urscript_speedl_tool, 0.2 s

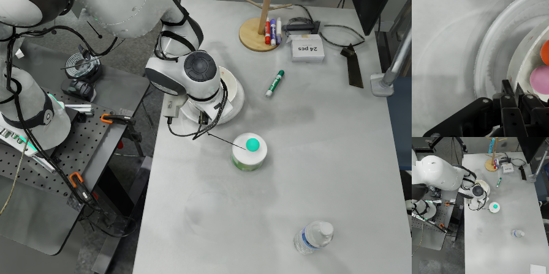R 2 916 562, 4 96 27, 12 -27 95, 6. Camera 985, 0 89 45, 100 0 0

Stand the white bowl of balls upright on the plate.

speedl(in_tool([0.001, 0.002, -0.002, 0.00, 0.00, 0.00]), a=5)
rq_move(140)
